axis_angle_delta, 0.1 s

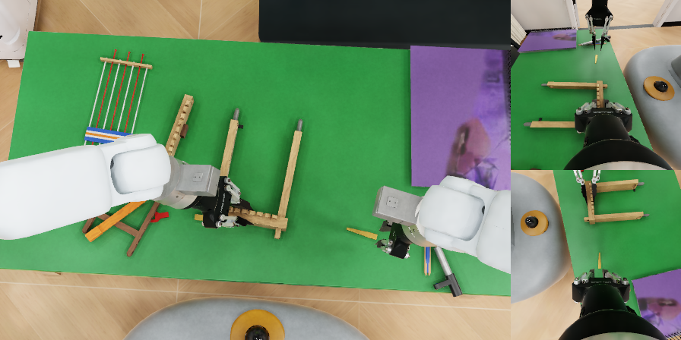R 380 -210 298, 2 16 -99, 98 -20 -1, 24. L 399 27 280, -6 -57 -82, -100 9 0, 20. Camera 172 -2 1461, 26 2 -97, 9 -100 0

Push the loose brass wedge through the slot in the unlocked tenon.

right position: 0.6 0.1 0.3; rotation: 0.04 -0.99 0.15 0.8; gripper: 2.4
left position: 0.0 0.0 0.0; rotation: -0.04 0.94 -0.35 0.1; gripper: 0.0
